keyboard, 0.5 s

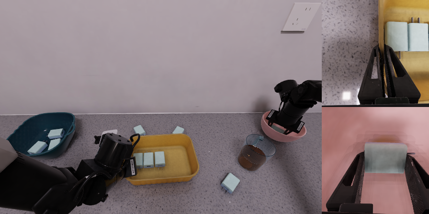R 488 451 402, 27 93 23, 68 -2 -73, 47. L -115 425 239, 7 73 68, 98 -16 8, 7. Camera 489, 0 64 77, 100 0 0

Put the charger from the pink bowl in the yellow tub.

R> a24 r64 s7 k1 q16 l1 x45 L> x5
